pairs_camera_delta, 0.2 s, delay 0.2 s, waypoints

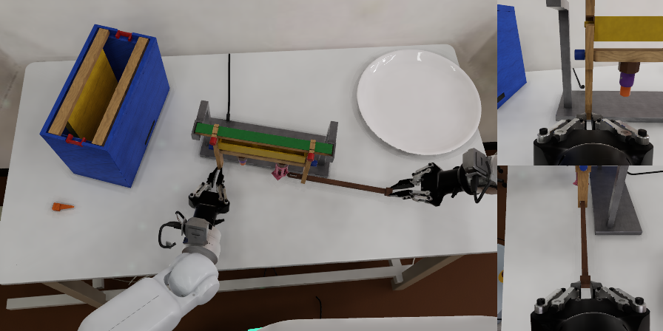R 331 60 1095, -64 19 75, 19 -90 39, 16. L -70 11 1126, 17 -71 68, 98 16 -8, 10. Camera 1081, 0 -40 -91

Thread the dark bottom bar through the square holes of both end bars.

R: position x=-12 y=-1 z=+1 rotation rx=-0.1 ry=-0.6 rz=+0.1 grip=-16 | L: position x=-1 y=+0 z=+0 rotation rx=-0.3 ry=+0.0 rz=+0.1 grip=-10
